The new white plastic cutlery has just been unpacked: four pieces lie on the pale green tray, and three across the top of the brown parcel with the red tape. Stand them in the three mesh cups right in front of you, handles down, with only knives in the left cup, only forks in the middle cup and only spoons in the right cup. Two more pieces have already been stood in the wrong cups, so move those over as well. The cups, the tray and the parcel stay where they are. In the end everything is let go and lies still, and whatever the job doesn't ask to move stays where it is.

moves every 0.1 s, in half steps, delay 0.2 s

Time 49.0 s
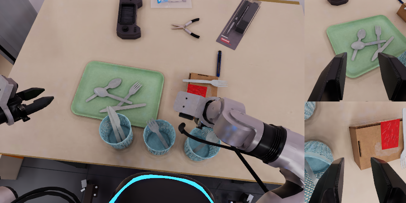C567 R535636298489594531534474590034e568589257 L432623307559548564578485439040e424609238

R503496530510528537500
R503502526508528539500
R505496526510528539500
R505492526510528539500
R504492524510528537500
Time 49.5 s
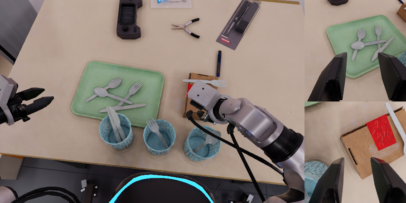C567 R538638303475588540560482578034e573594253 L432623307559548564578485439040e424609238

R508492523508530537500
R506490521510528537500
R510490521510530537500
R510490519510530537500
R510490519508530537500
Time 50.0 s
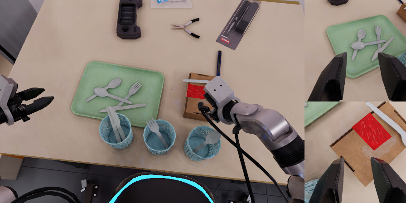C567 R541640307464579550580498561034e577600248 L432623307559548564578485439040e424609238

R512486519510530537500
R514486517508530537500
R516484516510532537500
R516484516508532537500
R518484514508532537500e505532475
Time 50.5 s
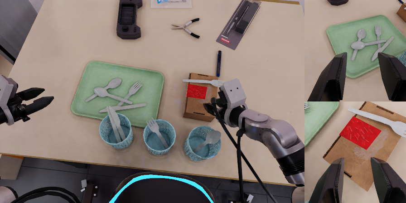C567 R545642309459568562590518540034e580604242 L432623307559548564578485439040e424609238

R517484512508530537500e503536476
R520480514510530537500
R520474516510530537500
R520480514508532537500
R519486510506530540500
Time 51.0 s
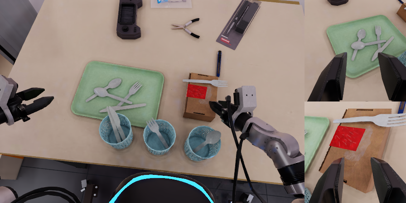C567 R550644310460556573590540518034e581611236 L432623307559548564578485439040e424609238

R521488508504530540500e494544479
R521488510504530540500e488556479
R525486509504530538500
R527484509506528536500
R525490509504526536500
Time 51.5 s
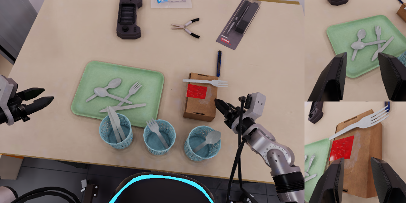C567 R555645312465545582576564497034e579619231 L432623307559548564578485439040e424609238

R527490509504526536500
R525496511502526538500
R528496513504526538500
R526498517504524538500
R520502520504520536500
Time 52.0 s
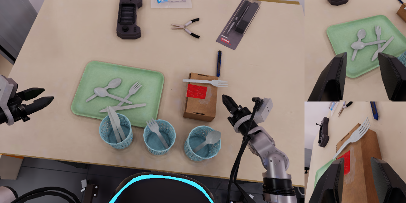C567 R560646314472535589553583484034e574630230 L432623307559548564578485439040e424609238

R514500517503514526500
R510496515504510518500
R501496514503506514500e474518517
R500494516503504514500e470518521
R501498514503504512500
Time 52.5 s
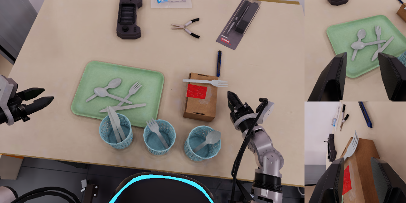C567 R563648318478530593532592478034e568636232 L432623307559548564578485439040e424609238

R507498511503506510500
R501498512503504510500
R497492510505502508500
R497490506e483508512
R494488503e483508508
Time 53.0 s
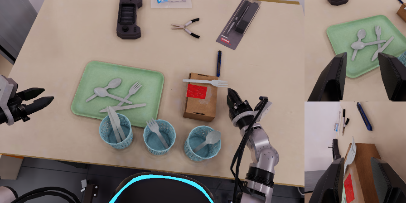C567 R564650321480528594522595477034e563638236 L432623307559548564578485439040e424609238

R498488500
R500488500
R494488501
R492488501
R492490501
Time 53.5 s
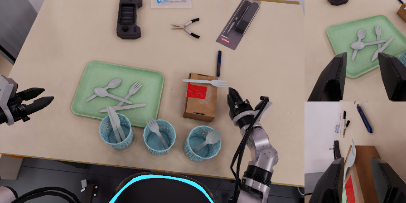C567 R565650322481527594520595477034e561639237 L432623307559548564578485439040e424609238

R496496500
hold
hold
hold
hold
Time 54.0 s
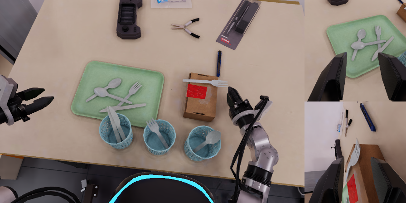C567 R564649322480526594521595478034e561638238 L432623307559548564578485439040e424609238

R495506525500500504500
R491512549501500508500
R493524553497500508500
R498534542495500507500
R501528526
R504522516e490488523
R505512506
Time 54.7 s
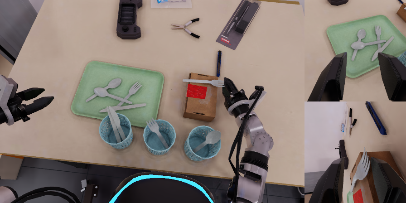C567 R561650331476523595515597481034e561635246 L432623307559548564578485439040e424609238

R504506502
R506504499498502498467
R502502500498500500467
R502502500500500500480
hold
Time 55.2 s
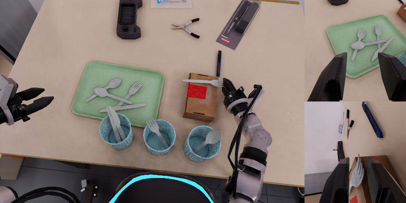C567 R562652333477524594515597479011e560633249 L432623307559548564578485439040e424609238

hold
hold
R500480498
R500464496
R499442494
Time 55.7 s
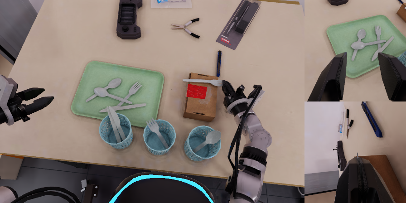C567 R562652333477524594516596479002e560633249 L432623307559548564578485439040e424609238

R497438490
R495456492
R495478494
R498498498
hold
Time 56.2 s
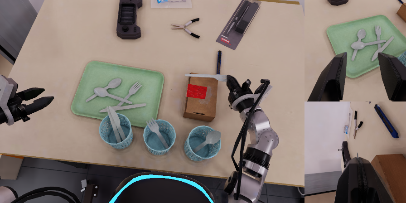C567 R562642332478524595516597479002e559634248 L432623307559548564578485439040e424609238

R498504498
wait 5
R491490495505496493500
R483480490511490487500
R472462481520482478500
R465454475525478471500
R463448472529476467500e501508486
